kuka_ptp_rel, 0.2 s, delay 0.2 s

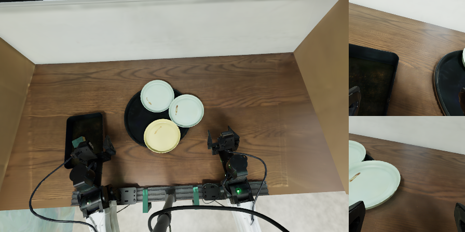R joints 7 12 4 -4 1 -7, 250 -225 167, 97 9 -24, 13 -98 14, 84. L joints 19 9 5 -14 11 -7, 235 298 155, 95 13 -30, 19 -97 18, 92. Camera 79 -29 872, 33 -1 -94, -5 -100 -1

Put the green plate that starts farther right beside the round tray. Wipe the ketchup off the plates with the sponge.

R: PTP_REL {A1 0.71, A2 13.48, A3 9.94, A4 -8.16, A5 -0.48, A6 11.07}
R: GRIP(62.3)
L: PTP_REL {A1 6.69, A2 16.79, A3 10.68, A4 -7.91, A5 -2.96, A6 9.23}
